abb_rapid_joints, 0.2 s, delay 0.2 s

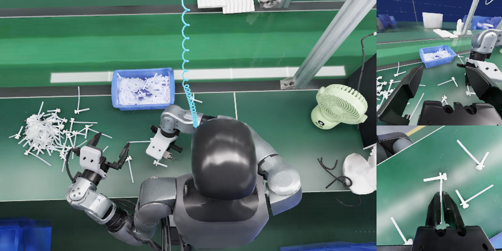R joints -87 13 70 45 0 4 78, 153 153 30, -41 22 -88, 49 87 -1, 3. L joints 11 18 78 -41 -23 51 -83, 156 280 168, 90 -36 -25, -36 -93 6, 82. Camera -55 74 965, 31 0 -95, 0 -100 0
T_ROB_R: MoveAbsJ [-86.8,12.9,70.1,44.5,0.0,3.6,77.6], vmax, fine, tool0;
T_ROB_R: g_MoveTo 2.7;
T_ROB_L: MoveAbsJ [10.8,17.8,78.4,-40.8,-23.1,50.7,-83.4], vmax, fine, tool0;
T_ROB_L: g_MoveTo 81.8;

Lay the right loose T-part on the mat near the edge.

T_ROB_R: MoveAbsJ [-92.3,9.2,71.2,36.0,8.2,9.9,77.9], vmax, fine, tool0;
T_ROB_R: g_MoveTo 0.0;
